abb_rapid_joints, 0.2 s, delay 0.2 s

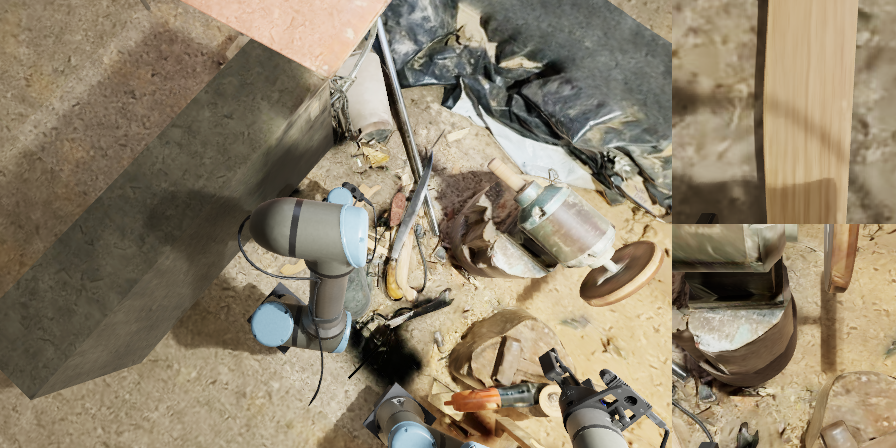R joints -74 -53 -111 -77 83 16, 372 -303 637, 52 1 -86, -3 -100 -3, 87. L joints -58 -121 -142 -7 90 30, 383 324 78, 3 0 -100, 4 -100 1, 88. Camera 183 168 1496, 12 10 -99, 65 -76 0
T_ROB_R: MoveAbsJ [-73.6,-53.3,-110.7,-77.2,83.4,16.1], vmax, fine, tool0;
T_ROB_R: g_MoveTo 87.0;
T_ROB_L: MoveAbsJ [-57.7,-121.4,-141.9,-6.6,90.4,29.9], vmax, fine, tool0;
T_ROB_L: g_MoveTo 87.6;

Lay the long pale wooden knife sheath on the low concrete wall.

T_ROB_L: MoveAbsJ [-58.3,-124.5,-143.3,-2.9,91.2,29.6], vmax, fine, tool0;
